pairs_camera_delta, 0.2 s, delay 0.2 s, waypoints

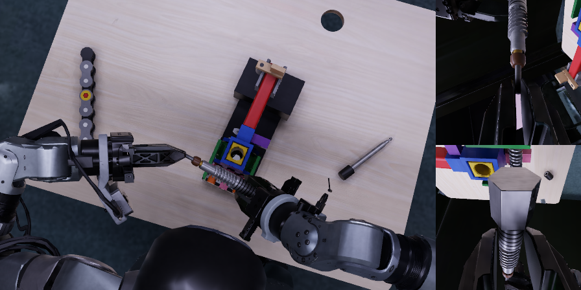R 37 61 779, -46 -32 83, -50 86 6, 20. L -56 13 755, 97 -4 24, -24 -19 95, 5. Camera 1082, 0 -17 -99

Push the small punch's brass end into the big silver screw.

R: position x=-6 y=-6 z=-7 rotation rx=+1.9 ry=-1.9 rz=+0.6 grip=-20 | L: position x=+8 y=+10 z=+5 rotation rx=-0.4 ry=-0.4 rz=+1.5 grip=-5
